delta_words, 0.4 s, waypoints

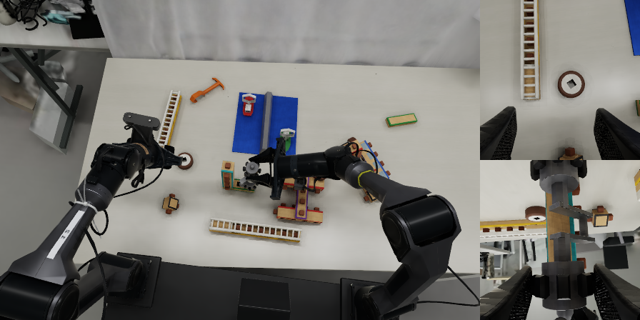R 50 807 318, -86 50 11, -14 -3 -99, 48. L -194 760 350, 10 87 49, 98 1 -21, 62. Camera 950, 2 92 39, 100 -2 0

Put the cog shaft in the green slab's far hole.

R right 1 down 5 away 1 tipaway 0 close 43 L right 0 open 1
